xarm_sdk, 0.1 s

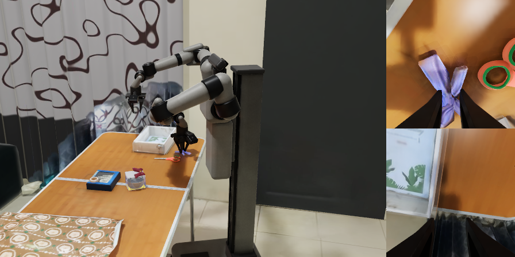R 387 -382 169, 0 1 -100, 99 -17 0, 34. L 176 -150 22, -1 0 -100, 91 42 -1, 18. Base. Camera 439 1741 838, -16 -93 -34, -99 17 0
right.set_servo_cartesian([387.4, -382.4, 169.4, -179.8, -0.3, 80.5])
right.set_gripper_position(325)
left.set_servo_cartesian([176.1, -150.3, 22.0, -179.5, 0.0, 115.0])
left.set_gripper_position(172)
base.move(0.0, 0.0, 0.0)

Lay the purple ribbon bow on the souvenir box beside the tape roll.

right.set_servo_cartesian([387.3, -382.4, 169.3, -179.8, -0.4, 80.6])
right.set_gripper_position(320)
left.set_servo_cartesian([176.4, -152.1, 49.8, -179.3, 0.1, 115.3])
left.set_gripper_position(120)
